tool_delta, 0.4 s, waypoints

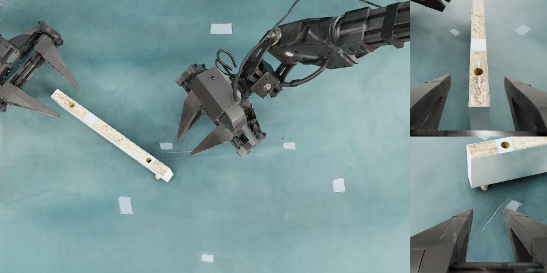R -38 746 156, -66 51 -55, -64 1 77, 27. L -234 744 228, 78 22 -58, -60 1 -80, 45. Camera 797, -1 98 22, 100 1 0

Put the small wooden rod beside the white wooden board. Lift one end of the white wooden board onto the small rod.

R500500500500500500501 L519502480501500500502
